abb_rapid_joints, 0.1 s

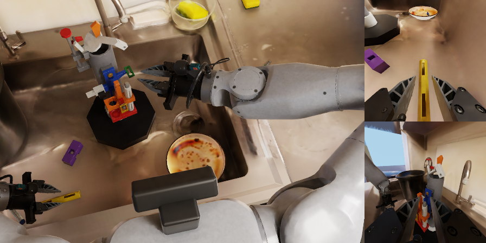R joints 25 -35 -51 -121 88 -22 1, 424 7 360, 49 85 -19, 86 -50 -1, 21. L joints -2 -38 85 -73 -63 -51 -28, 279 314 32, 4 -70 -71, -100 -7 2, 34. Camera -71 19 1115, 43 -9 -90, -21 -98 0
T_ROB_R: MoveAbsJ [25.3,-34.6,-50.9,-121.0,88.3,-21.7,0.5], vmax, fine, tool0;
T_ROB_R: g_MoveTo 20.6;
T_ROB_L: MoveAbsJ [-2.2,-38.3,85.2,-73.4,-62.7,-50.6,-28.5], vmax, fine, tool0;
T_ROB_L: g_MoveTo 34.0;

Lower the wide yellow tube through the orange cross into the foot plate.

T_ROB_R: g_MoveTo 19.7;
T_ROB_L: MoveAbsJ [0.7,-37.0,80.4,-73.0,-61.3,-48.5,-28.2], vmax, fine, tool0;
T_ROB_L: g_MoveTo 35.5;
